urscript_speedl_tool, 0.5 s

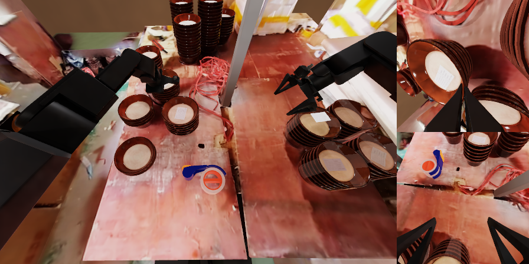R 311 370 340, -60 79 -9, -14 0 99, 99. L -184 454 499, 0 91 41, 0 41 -91, 3. Base. Camera 599, 0 87 50, 100 0 0

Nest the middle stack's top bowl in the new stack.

speedl(in_tool([0.000, 0.000, 0.000, 0.00, 0.00, 0.00]), a=5) # right
rq_move(2) # right
speedl(in_tool([-0.001, -0.012, -0.008, 0.05, 0.00, -0.01]), a=5) # left
rq_move(255) # left
set_base([0.000, 0.000, 0.000])
